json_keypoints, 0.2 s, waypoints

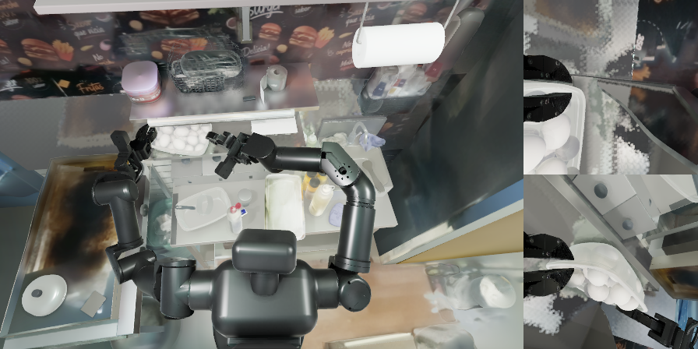R 586 205 425, 56 67 -48, 5 55 83, 12. L 638 456 416, 97 -13 -21, -11 -99 11, 14. Camera -89 23 1362, 47 -2 -88, -1 -100 2
{"right": {"points": [518.1, 124.3, 482.4, 584.9, 196.4, 411.6, 586.6, 213.9, 438.2]}, "left": {"points": [522.3, 472.1, 441.2, 636.5, 439.0, 418.0, 640.4, 472.9, 414.1]}}

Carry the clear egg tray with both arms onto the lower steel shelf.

{"right": {"points": [530.3, 128.9, 482.5, 602.3, 204.0, 421.9, 602.6, 214.7, 438.7]}, "left": {"points": [522.9, 462.9, 444.9, 639.4, 442.6, 422.1, 640.7, 462.4, 419.7]}}
